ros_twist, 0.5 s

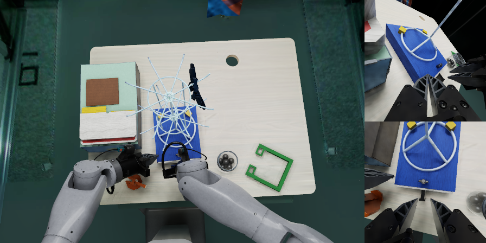R 257 -44 68, 24 10 -97, 16 -99 -6, 27. L 290 44 63, 31 -75 -59, -51 -65 56, 0. Camera 149 -38 1163, 23 -1 -97, -5 -100 0

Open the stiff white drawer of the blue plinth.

right_twist: {linear: {x: 0.000, y: 0.008, z: -0.013}, angular: {x: -0.12, y: 0.21, z: -0.15}}
right_gripper: {position: 0.027}
left_twist: {linear: {x: 0.000, y: 0.000, z: 0.000}, angular: {x: 0.00, y: 0.00, z: 0.00}}
left_gripper: {position: 0.000}
